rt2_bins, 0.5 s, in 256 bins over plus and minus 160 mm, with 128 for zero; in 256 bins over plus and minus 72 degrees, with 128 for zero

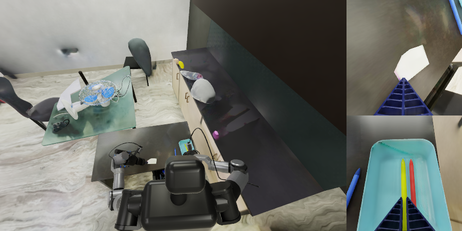R 444 -138 33, 70 12 -70, 18 -98 0, 8. L 373 226 14, 20 -62 -76, -43 -75 50, 0. Camera -101 28 1259, 62 -4 -78, -6 -100 0

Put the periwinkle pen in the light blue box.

0 128 128 128 128 129 128 203 128 128 128 128 128 128 255
